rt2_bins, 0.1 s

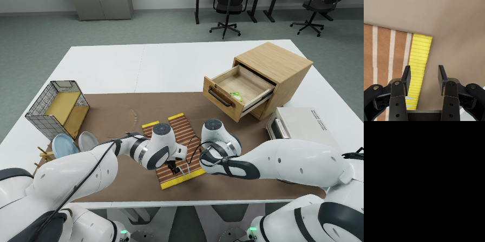R 298 -123 64, -5 -3 -100, -85 -52 6, 41. L 279 70 72, -3 -6 -100, -84 -54 6, 40. Camera -123 12 956, 64 0 -77, -2 -100 -2

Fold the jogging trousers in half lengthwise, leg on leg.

0 129 127 128 128 128 138 134 139 126 128 128 126 137 137
